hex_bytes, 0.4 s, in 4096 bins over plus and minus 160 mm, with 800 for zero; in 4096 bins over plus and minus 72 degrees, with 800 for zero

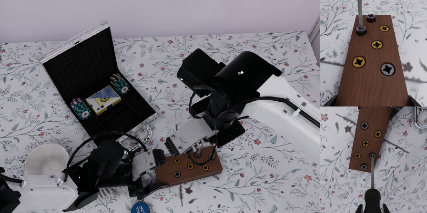R 98 615 279, -6 100 7, -51 -9 86, 23. L -18 775 241, 84 49 21, 24 0 -97, 72. Camera 811, -2 87 50, 100 2 0

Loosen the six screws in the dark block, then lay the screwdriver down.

8057AD6A87AA81C9ACFFF800800800800800800AB3
